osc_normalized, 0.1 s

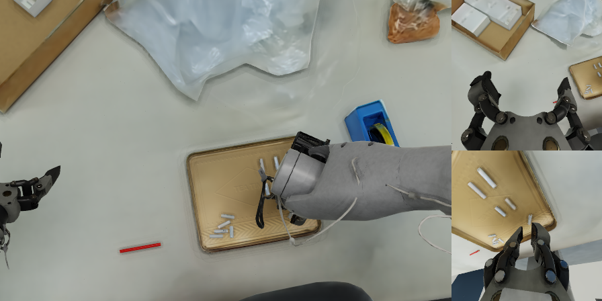R 342 -112 48, 0 0 -100, -55 -84 0, 16. L 457 340 262, 78 -22 -59, -28 -96 -1, 121. Camera 192 43 1201, 24 -4 -97, -16 -99 0

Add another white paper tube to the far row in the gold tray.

[-0.013, -0.009, 0.006, 0.003, 0.000, -0.057, 0.74, 0.000, 0.000, 0.000, 0.000, 0.000, 0.000, -1.00]
